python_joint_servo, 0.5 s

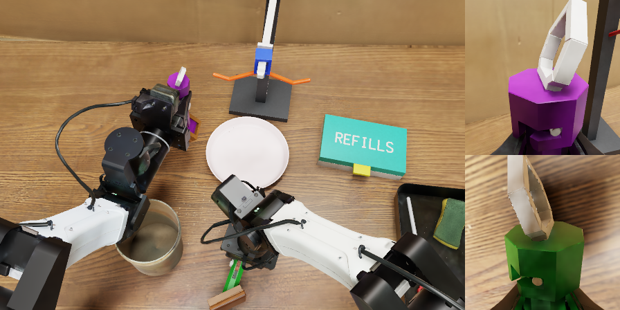R joints 43 97 53 -41 -6 63, 211 -34 27, 3 15 -99, -33 -93 -15, 25. L joints -19 96 40 55 1 1, 450 86 221, 93 -36 -1, -36 -93 -1, 25. Camera -2 -2 867, 46 -1 -89, 1 -100 1
right.servo_j([0.748, 1.696, 0.931, -0.709, -0.105, 1.100])
right.gripper.move(0.025)
left.servo_j([-0.333, 1.683, 0.693, 0.968, 0.022, 0.013])
left.gripper.move(0.025)

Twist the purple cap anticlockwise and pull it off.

right.servo_j([0.764, 1.735, 0.933, -0.699, -0.110, 1.109])
right.gripper.move(0.050)
left.gripper.move(0.000)
